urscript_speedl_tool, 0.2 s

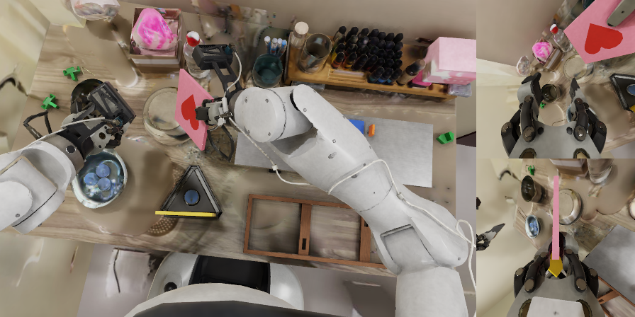R -77 675 220, -60 76 27, 80 51 32, 9. L -233 628 213, 33 60 73, 57 50 -66, 52. Camera 913, 0 99 17, 100 0 0

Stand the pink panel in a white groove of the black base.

speedl(in_tool([0.025, 0.056, -0.143, 0.33, -0.74, 0.89]), a=5) # right
rq_move(255) # right
speedl(in_tool([0.085, 0.112, 0.120, 1.00, 0.84, 0.22]), a=5) # left
rq_move(174) # left
